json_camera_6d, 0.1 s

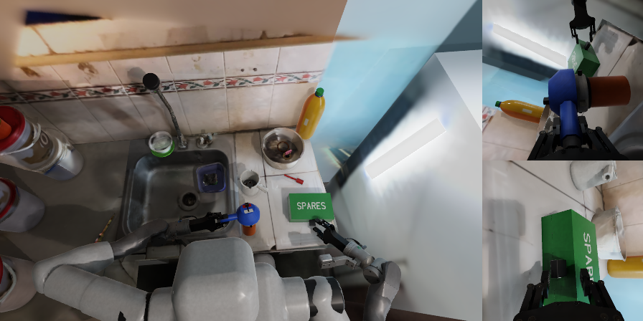R 308 264 1006, -58 -42 70, -1 -85 -52, 41. L -59 227 961, 98 -17 12, 6 79 61, 24. Camera 1238, -2 -45 -89
{"right": {"position": [0.308, 0.264, 1.006], "rotation": [-0.816, 0.311, -0.487, -0.014, -0.853, -0.522], "gripper": 0.041}, "left": {"position": [-0.059, 0.227, 0.961], "rotation": [0.201, 0.588, -0.783, 0.065, 0.790, 0.610], "gripper": 0.024}}

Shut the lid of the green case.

{"right": {"position": [0.311, 0.268, 1.003], "rotation": [-0.815, 0.312, -0.488, -0.017, -0.855, -0.519], "gripper": 0.043}, "left": {"position": [-0.056, 0.226, 0.959], "rotation": [0.194, 0.636, -0.747, 0.063, 0.752, 0.656], "gripper": 0.000}}
